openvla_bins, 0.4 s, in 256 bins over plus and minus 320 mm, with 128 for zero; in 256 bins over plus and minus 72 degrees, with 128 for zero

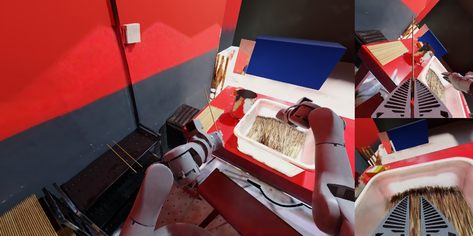R 600 -1 819, 41 3 91, 74 58 -35, 24. L 182 70 642, 51 -13 85, 72 -48 -51, 4. Base. Camera 642, 0 -78 -63

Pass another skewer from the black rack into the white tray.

124 124 128 130 126 127 52 129 128 126 129 129 129 0 128 128 128
